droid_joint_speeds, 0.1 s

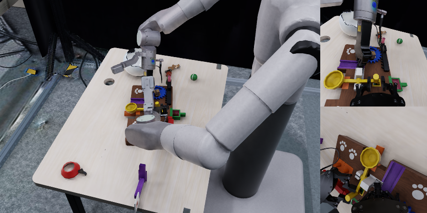R joints 57 15 -92 -45 79 47 26, 441 -35 42, -9 52 -85, 52 -70 -48, 0. L joints -43 36 87 -67 -50 -6 -37, 386 11 70, 10 -87 -49, -96 -21 18, 27. Camera 167 853 984, 17 -67 -72, -97 -24 0

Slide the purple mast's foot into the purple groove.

[0.00, 0.00, 0.00, 0.00, 0.00, 0.00, 0.00, 1.00, -0.01, 0.07, 0.00, -0.08, -0.01, 0.01, -0.01, 0.61]
